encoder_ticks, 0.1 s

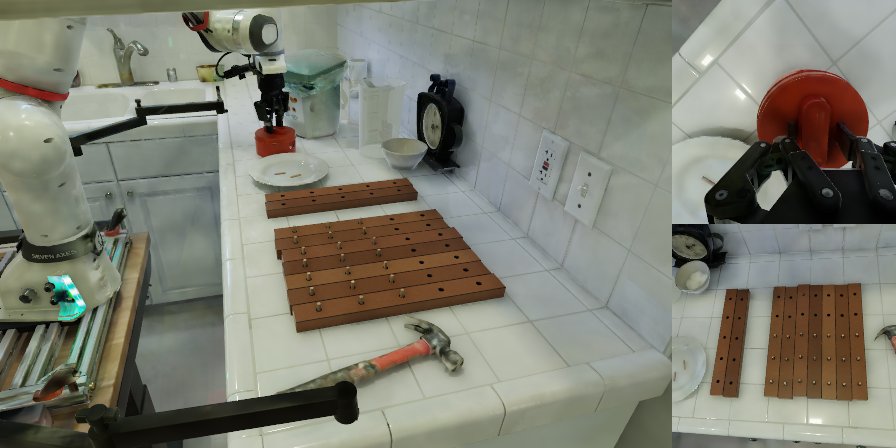R joints 23 26 25 -104 -15 127 96, 449 464 74, 0 0 -100, 66 75 0, 46. Camera 344 -796 500, 19 83 -52, 97 -23 0
2313,2340,2335,864,1880,3492,3143,46

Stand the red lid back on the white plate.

2312,2335,2336,861,1881,3492,3143,45
